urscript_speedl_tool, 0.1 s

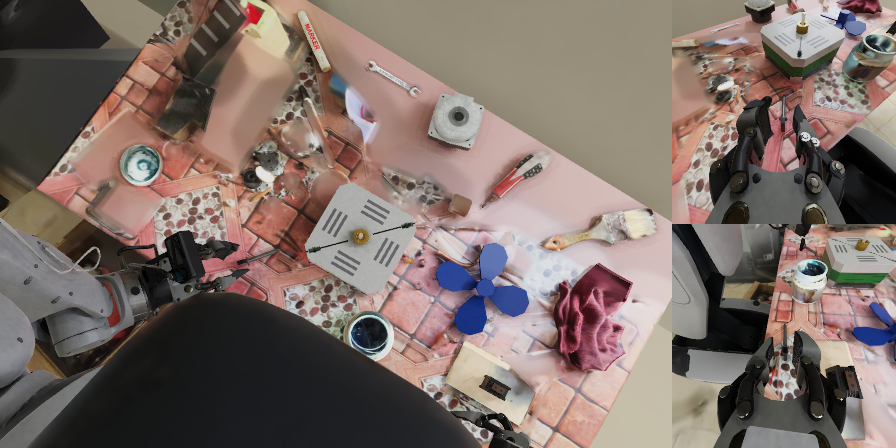R 173 1020 -147, -83 35 44, 47 0 88, 26. L -154 1020 97, 87 34 35, 37 0 -93, 26. Camera 1078, 0 99 15, 100 0 0

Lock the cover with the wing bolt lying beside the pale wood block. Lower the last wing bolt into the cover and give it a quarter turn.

speedl(in_tool([-0.068, 0.013, 0.014, 0.00, 0.00, 0.00]), a=5) # right
rq_move(200) # right
speedl(in_tool([-0.061, 0.002, 0.022, 0.00, 0.00, 0.00]), a=5) # left
rq_move(200) # left
